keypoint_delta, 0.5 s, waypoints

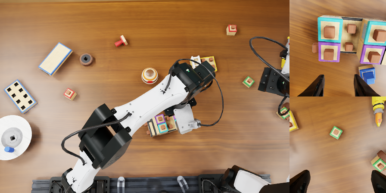R 392 695 270, 12 91 41, 97 -2 -25, 71. L 98 803 218, -1 100 -3, -94 -2 -35, 34. Camera 903, 0 95 31, 100 0 0

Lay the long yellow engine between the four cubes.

R547496563506503488487503496 L463468518520505495515496524
